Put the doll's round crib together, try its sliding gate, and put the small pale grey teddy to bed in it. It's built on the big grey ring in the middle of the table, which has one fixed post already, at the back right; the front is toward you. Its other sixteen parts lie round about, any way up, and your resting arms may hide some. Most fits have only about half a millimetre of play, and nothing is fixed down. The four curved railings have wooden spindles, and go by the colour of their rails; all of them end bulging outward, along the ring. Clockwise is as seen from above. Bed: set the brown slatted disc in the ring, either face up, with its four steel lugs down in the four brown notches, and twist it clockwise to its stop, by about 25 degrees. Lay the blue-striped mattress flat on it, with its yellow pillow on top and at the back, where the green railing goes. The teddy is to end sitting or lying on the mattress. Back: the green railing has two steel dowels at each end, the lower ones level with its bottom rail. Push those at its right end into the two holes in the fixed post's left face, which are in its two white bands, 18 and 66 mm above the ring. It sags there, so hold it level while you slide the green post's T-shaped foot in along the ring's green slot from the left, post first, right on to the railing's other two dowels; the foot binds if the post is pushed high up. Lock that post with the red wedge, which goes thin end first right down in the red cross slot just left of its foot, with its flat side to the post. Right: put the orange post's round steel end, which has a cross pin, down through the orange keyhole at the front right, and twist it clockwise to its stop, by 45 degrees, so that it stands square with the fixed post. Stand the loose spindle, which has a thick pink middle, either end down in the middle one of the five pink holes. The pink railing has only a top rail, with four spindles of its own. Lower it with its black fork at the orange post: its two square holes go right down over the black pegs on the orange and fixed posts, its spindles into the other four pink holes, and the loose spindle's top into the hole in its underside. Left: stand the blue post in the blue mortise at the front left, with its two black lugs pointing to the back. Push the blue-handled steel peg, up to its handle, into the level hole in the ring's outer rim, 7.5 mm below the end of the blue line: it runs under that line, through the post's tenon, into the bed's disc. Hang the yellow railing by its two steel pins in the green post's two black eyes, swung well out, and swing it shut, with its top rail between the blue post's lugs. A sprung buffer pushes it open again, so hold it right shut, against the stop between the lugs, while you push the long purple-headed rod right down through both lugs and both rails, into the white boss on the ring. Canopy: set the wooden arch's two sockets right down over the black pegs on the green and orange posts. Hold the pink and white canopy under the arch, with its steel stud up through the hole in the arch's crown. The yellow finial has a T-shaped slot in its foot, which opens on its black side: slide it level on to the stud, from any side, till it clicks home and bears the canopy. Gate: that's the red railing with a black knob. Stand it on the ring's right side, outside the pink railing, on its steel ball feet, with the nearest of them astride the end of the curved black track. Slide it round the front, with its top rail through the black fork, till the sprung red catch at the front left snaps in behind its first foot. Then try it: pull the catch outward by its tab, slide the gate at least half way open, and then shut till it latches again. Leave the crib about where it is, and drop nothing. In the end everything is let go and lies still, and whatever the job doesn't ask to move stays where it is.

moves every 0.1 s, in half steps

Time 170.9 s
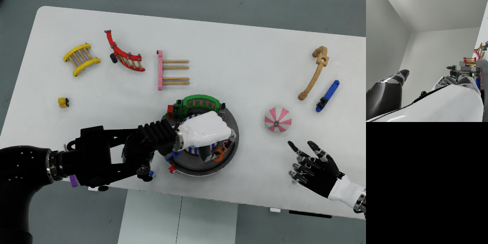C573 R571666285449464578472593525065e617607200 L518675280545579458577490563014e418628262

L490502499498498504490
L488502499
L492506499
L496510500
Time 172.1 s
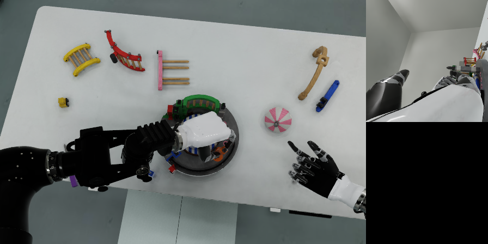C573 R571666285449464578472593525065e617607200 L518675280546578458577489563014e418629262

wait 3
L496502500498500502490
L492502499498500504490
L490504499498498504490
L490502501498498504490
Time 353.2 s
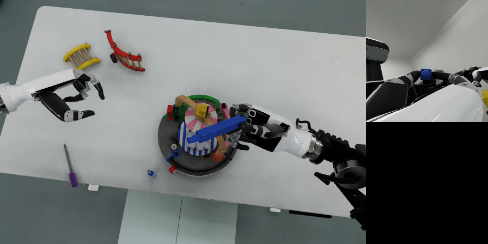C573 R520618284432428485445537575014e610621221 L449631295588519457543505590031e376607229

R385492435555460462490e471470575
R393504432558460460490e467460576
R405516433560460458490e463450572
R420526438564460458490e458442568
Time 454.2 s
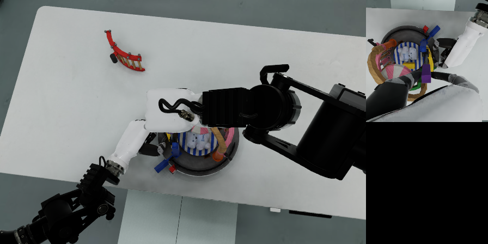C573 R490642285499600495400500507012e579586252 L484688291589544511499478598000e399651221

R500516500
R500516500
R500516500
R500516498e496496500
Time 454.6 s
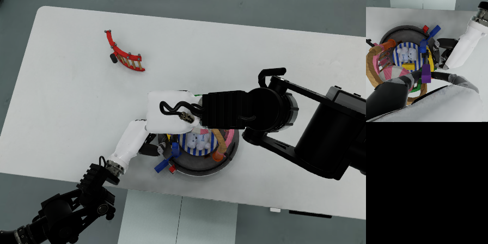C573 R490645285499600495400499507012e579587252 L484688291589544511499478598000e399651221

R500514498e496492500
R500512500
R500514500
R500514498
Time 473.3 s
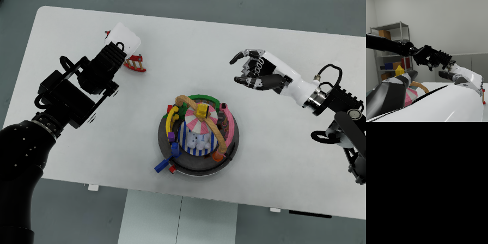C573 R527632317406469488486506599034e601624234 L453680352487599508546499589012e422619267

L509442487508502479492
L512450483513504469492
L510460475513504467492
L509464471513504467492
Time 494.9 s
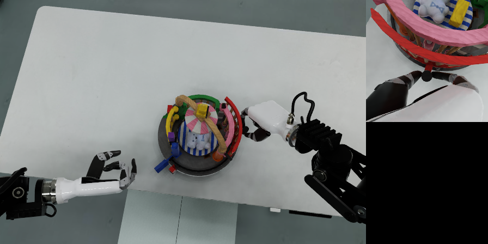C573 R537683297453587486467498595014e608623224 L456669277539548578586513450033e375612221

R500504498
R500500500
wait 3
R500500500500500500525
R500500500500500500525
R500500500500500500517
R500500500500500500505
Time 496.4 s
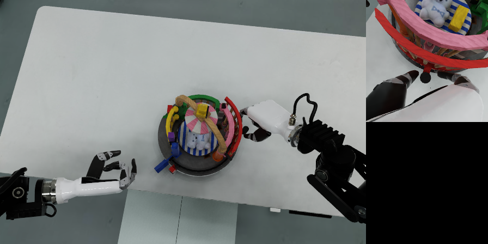C573 R536682297449585487462492592030e608623223 L456669277539548578586513450033e375612221

R514508499507488511500
R514508499507488511500
R512506501509490511500
R512506501509490511500
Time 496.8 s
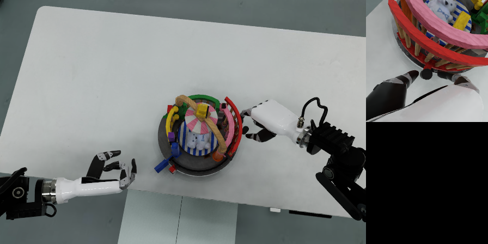C573 R538683297443581487455482588030e609624221 L456669277539548578586513450033e375612221

R512506501509488511500
R512506501509488511500
R510508499509488511500
R508508499509488511500
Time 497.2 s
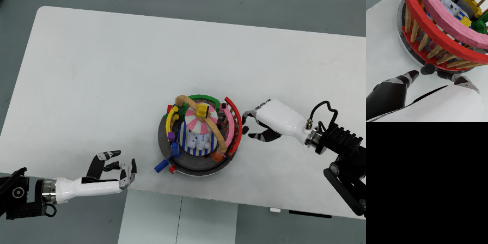C573 R540683297437577487449472581030e609626220 L456669277539548578586513450033e375612221

R508508499507488511500
R504506500505494506500
R502504500
hold
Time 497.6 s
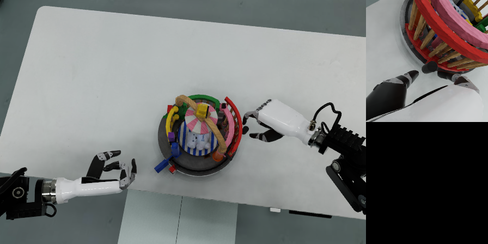C573 R541684297435575487447468579030e608627220 L456669277539548578586513450033e375612221

hold
hold
R501502494500504500500
R501500488498508500500
R503500488498508500500
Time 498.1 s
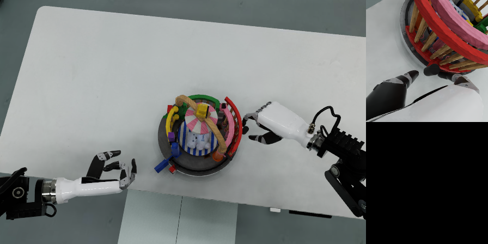C573 R540684295434575488450468580030e609627219 L456669277539548578586513450033e375612221

R503500488500510500500
R503500488500512500500
R503500488500510500500
R503498488500510500500
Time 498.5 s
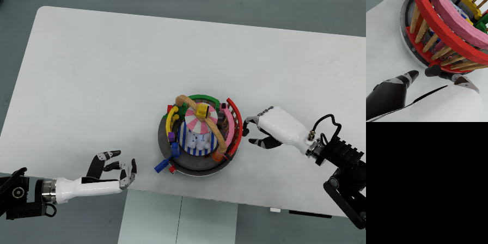C573 R540684293434575493456468584030e610626215 L456669277539548578586513450033e375612221

R501498486500512500500
R501500486500510500500
R501500486500508500500
R501500486500510500500
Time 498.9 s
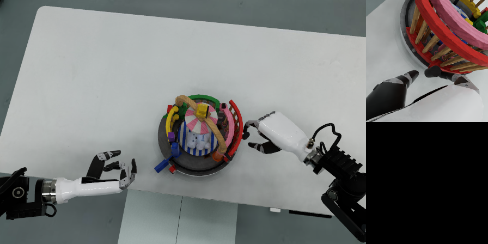C573 R540684291433575498461468586030e612626212 L456669277539548578586513450033e375612221

R501500488500510500500
R499500488500510500500
R499500486500510500500
R499500486498508500500
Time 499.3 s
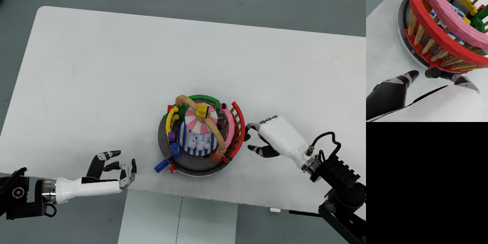C573 R540684290433574504468467589031e612625209 L456669277539548578586513450033e375612221

R500500500500500500500
R500500500500500500500
hold
hold
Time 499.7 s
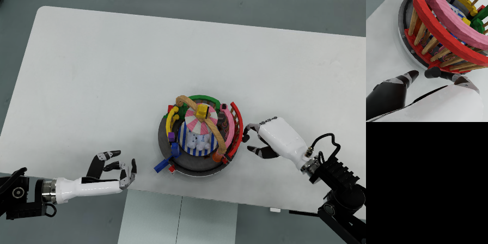C573 R539684289433574504469468589031e612625209 L456669277539548578586513450033e375612221

hold
hold
R506502503500492500500
R511502507500484498500
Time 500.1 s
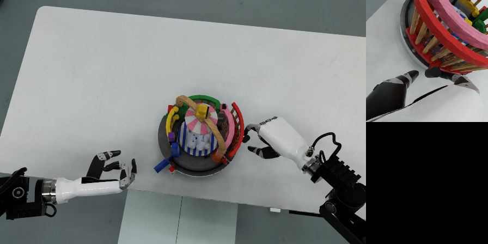C573 R540684289433575501466468588031e613625209 L456669277539548578586513450033e375612221

R515500505500490498500
R510498501
R503500494500504500500
R501500492500508500500
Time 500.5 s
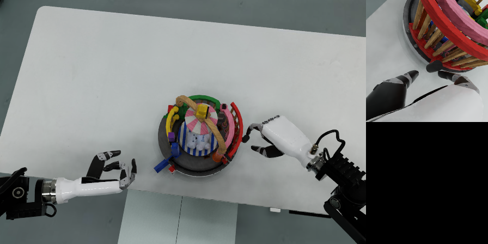C573 R542684289434575500464468588031e613624209 L456669277539548578586513450033e375612221

R497500488500508500500
R497500488500508500500
R497500488500506500500
R497502488498506500500
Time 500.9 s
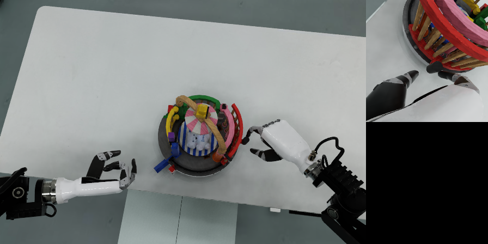C573 R541684287434575505470468590031e613624207 L456669277539548578586513450033e375612221

R497502488498508500500
R497502488500506502500
R497502486
R496502484500500502500
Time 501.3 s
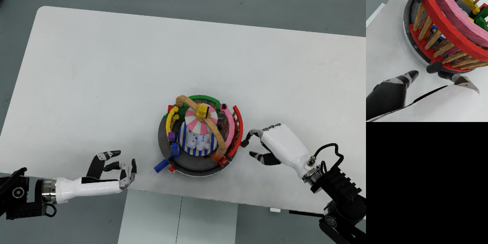C573 R540684285433574507473467591031e614624205 L456669277539548578586513450033e375612221

R496502484502500502500
R498502484502498504500
R498502484
R498504484500498502500
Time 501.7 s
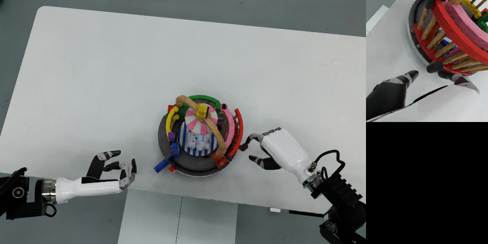C573 R540684282432573508473465590031e614623203 L456669277539548578586513450033e375612221

R494502484502498504500
R494502484
R494502484500498504500
R494502484
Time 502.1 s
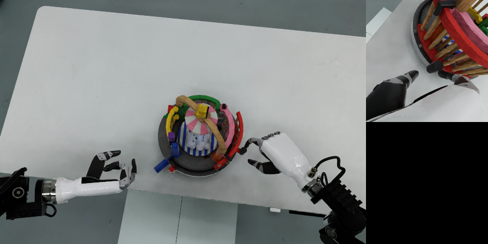C573 R539684280430571508473463589031e614623202 L456669277539548578586513450033e375612221

R494504484502500502500
R494502484502498504500
R497502490
R500502496
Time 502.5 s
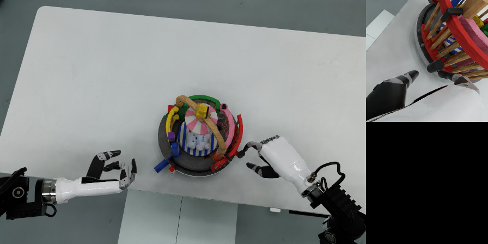C573 R538684277429569508473462588031e614623201 L456669277539548578586513450033e375612221

hold
hold
R497502494
R495502488502500502500
R495502486
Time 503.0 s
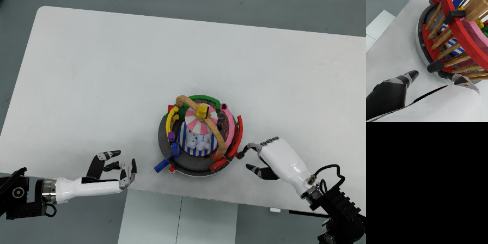C573 R538684276428569509473461588031e614624200 L456669277539548578586513450033e375612221

R495504486500500502500
R493502487502498504500
R493502489
R493502487
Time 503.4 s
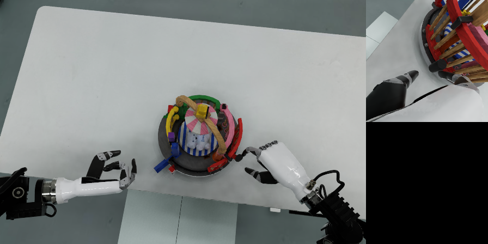C573 R537684274427568509473459587031e614624199 L456669277539548578586513450033e375612221

R491500487500498504500
R491500489
R491502489502500504500
R489502487e494514484
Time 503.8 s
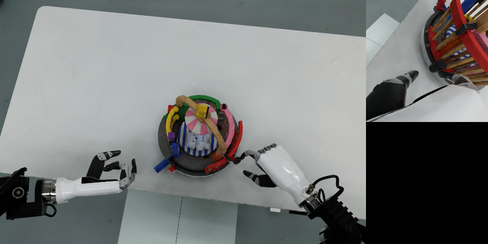C573 R536684272426566510474458587031e614624198 L456669277539548578586513450033e375612221

R489502487500498504500
R489502489
R489500489502498504500
R489500491
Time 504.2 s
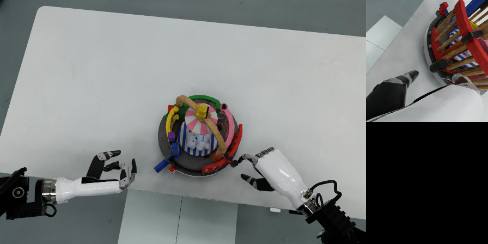C573 R534684270424565510474456586031e613626196 L456669277539548578586513450033e375612221

R489502489502498504500
R487500489e492518483
R489502489500498504500e492518481
R487500489501500506500
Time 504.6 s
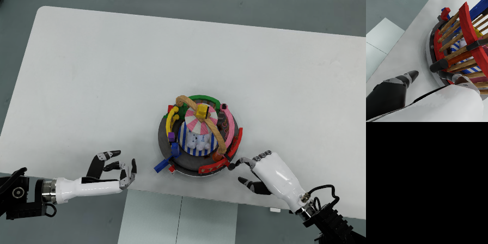C573 R532685267423563510474455585031e612628194 L456669277539548578586513450033e375612221

R487502491502500504500
R489500493502498504500
R487500491
R487500491502498504500
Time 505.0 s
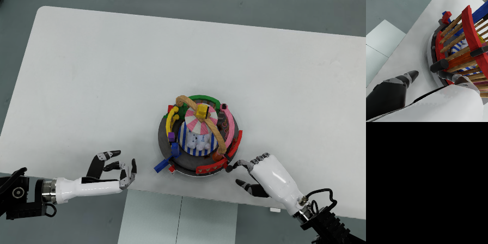C573 R531685266422561510474453584031e612630193 L456669277539548578586513450033e375612221

R487500491e490520481
R487502491502500504500e488522477
R487502491501500506500
R487500491
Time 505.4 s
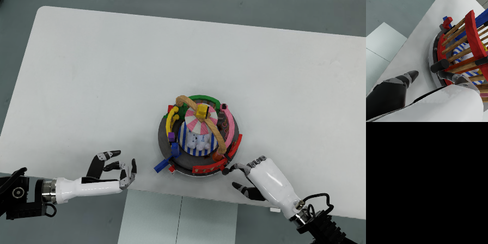C573 R528685264420559511475451584031e610633190 L456669277539548578586513450033e375612221

R487500493502498504500
R485500493e488518483
R485500493502500504500e486520479
R487500493503500506500
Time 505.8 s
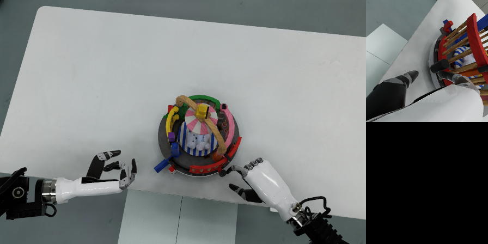C573 R526685263419558511475449583031e608635188 L456669277539548578586513450033e375612221

R485500491
R487500495
R485500495500498504500
R483498494503498506500e482522482
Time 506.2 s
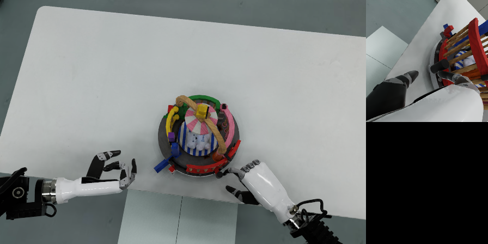C573 R524685262418556511475448582031e607637187 L456669277539548578586513450033e375612221

R485500493e482522478
R487502495500500504500
R485502495502500504500
R487500495
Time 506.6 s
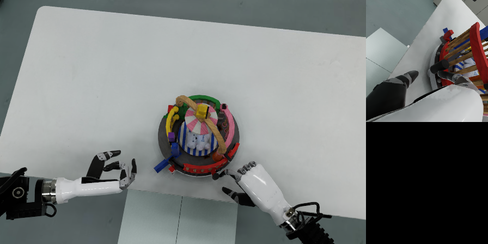C573 R522685261417554512476446581031e605640184 L456669277539548578586513450033e375612221

R485500495500498504500
R485500495500498504500e480520484
R486500497502498504500e478522480
R486500497503500506500
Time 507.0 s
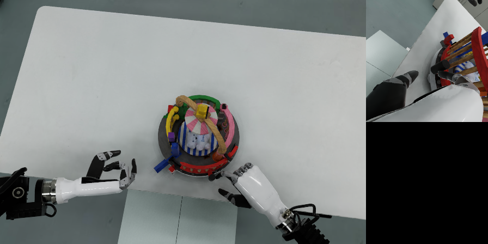C573 R519685260415552511477444580031e602643182 L456669277539548578586513450033e375612221

R484500498
R486500497
R485500495502500504500
R483500496
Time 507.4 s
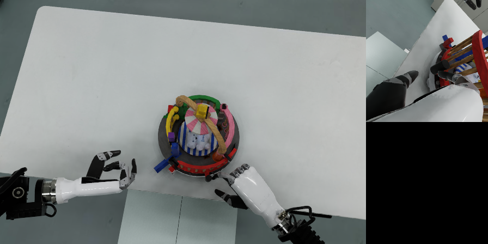C573 R517685259414550512477443579031e600645181 L456669277539548578586513450033e375612221

R485500495500498504500e481516488
R486500497500498504500e479518486
R486500499502500504500
R488500499
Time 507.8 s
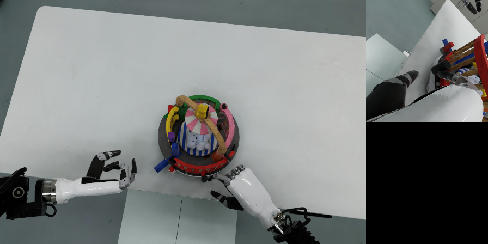C573 R514685258413549512478442578031e597648179 L456669277539548578586513450033e375612221

R490500499502500504500
R488500499
R488500497500498504500
R488500499
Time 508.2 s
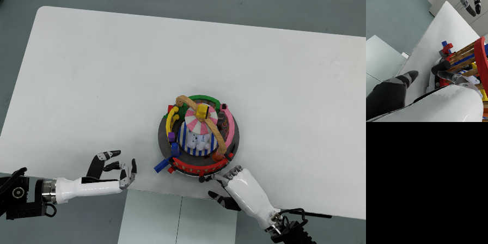C573 R513686258412547512479441578031e595649179 L456669277539548578586513450033e375612221

R488500499502498502500e483512494
R486498499e481514492
R488498501500500504500
R488500501
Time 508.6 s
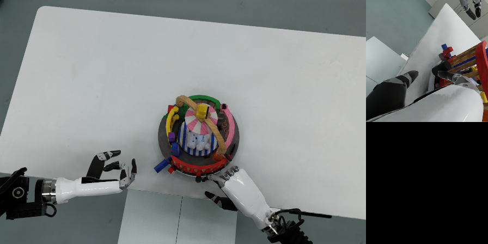C573 R511686258412546512479440577031e593650178 L456669277539548578586513450033e375612221

R492500501
R496498500
hold
hold
R504498498502502502507 L508504497
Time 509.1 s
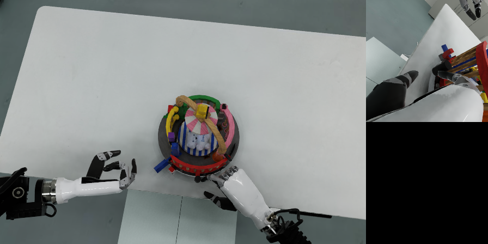C573 R510685258412545512479439577032e593651178 L456669277539548579586513450033e375612221

R509500493502502502507 L518508494
R515504490500504500515 L525512491
R519504492500506500514 L527512489
R521502492502506500508 L529510489
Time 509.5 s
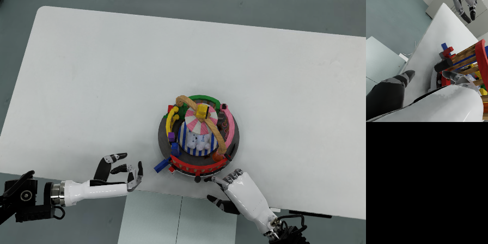C573 R512686257411544515482438577044e593650176 L460671276538548579586513450033e375615222

R515502492e490498477 L523508492
R516504494500504500515e486500477 L523508492
R516504496500506502515 L525510491
R518504496500506500509 L529510489500502498500
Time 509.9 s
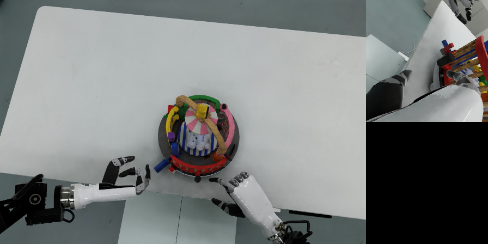C573 R516686255412544518485438577056e591649172 L465673274539549578586513450033e377619222

R518504496 L529510489
R514502499500504500500 L523508494
R514502501502504500515e486502485 L523508494
R514504503502504500515e482504484 L525510491
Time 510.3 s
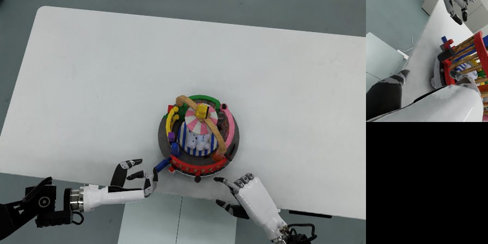C573 R519686255413544521487437576066e591648170 L469675272539548578585513449033e378624223

R512504503500506502508 L527510489
R510502503 L525508491
R510502503500504500500 L523508492
R508502503 L518506494
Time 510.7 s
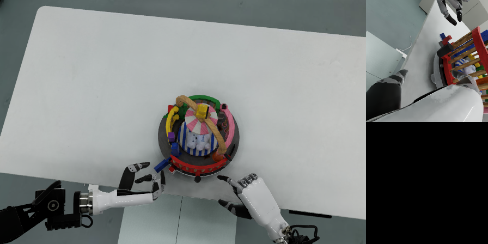C573 R521687256413543523489437577069e589649169 L474677271539548578585512449033e380628223

R508502503500504500512 L516504494
R509502505502504500512e485506491 L514506495
R507504505500504500507e485506491 L516506494
R503504506 L514506495
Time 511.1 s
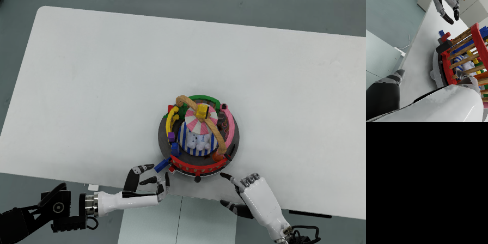C573 R522687256413543525491436577079e588649167 L476678270540548578585512449033e381630223

R505502506500502500500 L512506497
R505502506 L510506497
R505500506502504502500 L510506497
R505500506 L510504497
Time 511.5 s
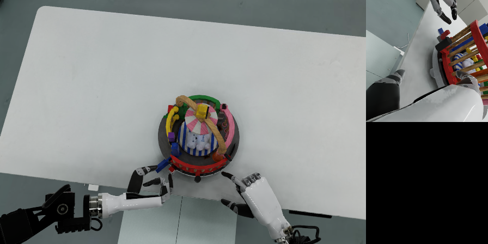C573 R523688257414543527492436576079e587649167 L478679269540548578585512449033e382632223

R502500504 L508504497
R502500504 L508504497
R503498506 L508504497
R503498508500502500500e489504495 L508504497
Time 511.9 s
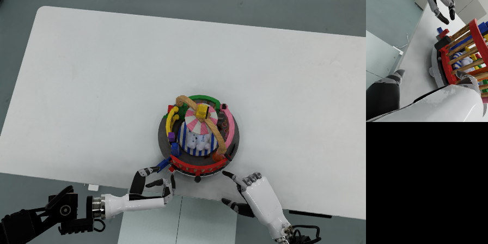C573 R523688258414543528493436576079e587650168 L480680268540548578585512449033e383633223

R503498508e487506493 L508506497498502500500
R501498506 L508506497
R500498504502502500500 L508504499
R500498504 L510504499
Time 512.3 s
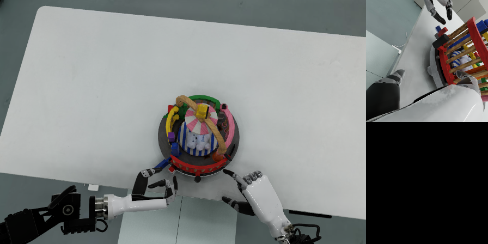C573 R524687259414543529493436576079e586650167 L481681268540549577585512448033e384634224

R503498506 L508504499
R503500506 L506504497
R502500504 L502502500
hold
